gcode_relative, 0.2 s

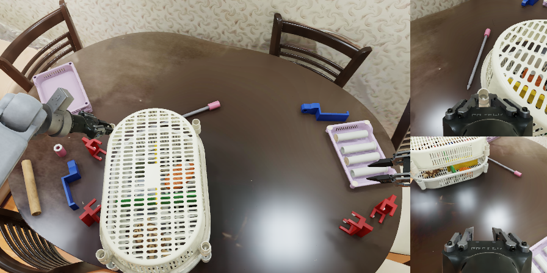R 281 -551 264, 43 54 -72, 79 -61 1, 37. L 677 82 192, 25 -56 -79, -92 -38 -2, 19. Camera 66 -25 1026, 50 -16 -85, -30 -95 0

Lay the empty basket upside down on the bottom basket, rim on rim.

T1 G91 G1 X0.0 Y0.0 Z0.0 A0.0 B0.0 C0.0 S37.7
T2 G91 G1 X0.1 Y0.7 Z-0.9 A0.0 B0.2 C0.1 S0.0
